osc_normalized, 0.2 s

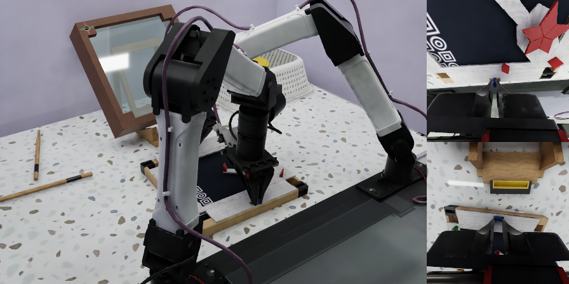R 362 23 51, 50 4 -87, 8 -100 0, 20. L 104 35 42, 8 0 -100, -11 -99 -1, 7. Camera -515 570 654, 71 -49 -51, -57 -82 0

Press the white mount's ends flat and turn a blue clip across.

[-0.003, -0.003, -0.002, -0.006, 0.003, -0.021, 0.94, 0.002, -0.002, 0.004, -0.004, 0.003, 0.014, 0.95]
